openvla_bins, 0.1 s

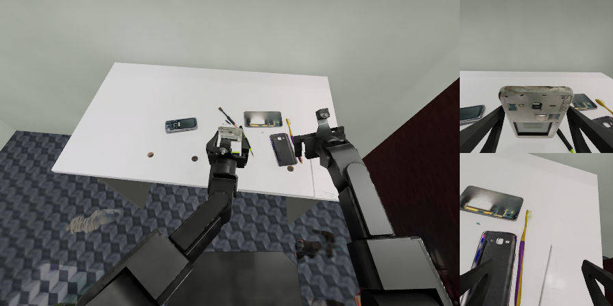R 259 -55 654, -5 -38 92, 98 -21 -4, 99. L 0 -53 616, 11 -87 48, 99 9 -6, 72. Base. Camera 632, 0 -50 -87

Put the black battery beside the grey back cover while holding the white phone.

118 132 129 122 124 115 253 119 128 130 132 128 128 176 128 128 128
